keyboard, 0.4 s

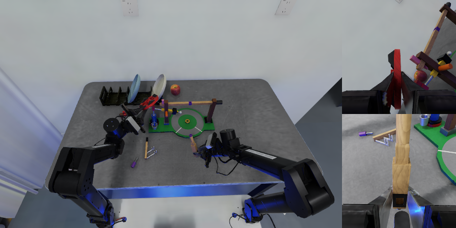R 131 758 379, -78 57 23, 38 14 92, 20. L -119 604 528, 63 -10 77, 51 81 -30, 10. Camera 832, 1 78 63, 100 -1 0

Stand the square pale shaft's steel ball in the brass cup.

R> a2 r5 w9 i6 q4 j8 x20 L> d32 r8 s22 i6 e8 j4 x10
